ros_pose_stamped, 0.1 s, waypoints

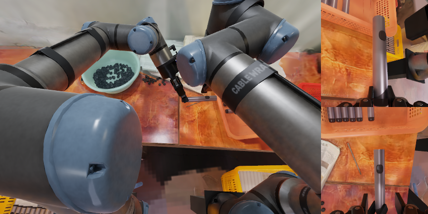R 423 -137 251, -8 0 -100, -99 -9 8, 42. L 413 -77 172, -52 -51 -68, -76 -7 64, 22. Camera 74 -2 750, 46 4 -89, 5 -100 -2
right_pose: {position: {x: 0.4228, y: -0.1367, z: 0.2505}, orientation: {x: 0.736, y: -0.675, z: -0.031, w: 0.029}}
right_gripper: {position: 0.0420}
left_pose: {position: {x: 0.4134, y: -0.0771, z: 0.1724}, orientation: {x: 0.729, y: -0.556, z: -0.058, w: 0.395}}
left_gripper: {position: 0.0223}

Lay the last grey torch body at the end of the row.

right_pose: {position: {x: 0.4230, y: -0.1377, z: 0.2403}, orientation: {x: 0.737, y: -0.675, z: -0.030, w: 0.030}}
right_gripper: {position: 0.0419}
left_pose: {position: {x: 0.4138, y: -0.0770, z: 0.1732}, orientation: {x: 0.729, y: -0.556, z: -0.061, w: 0.394}}
left_gripper: {position: 0.0000}
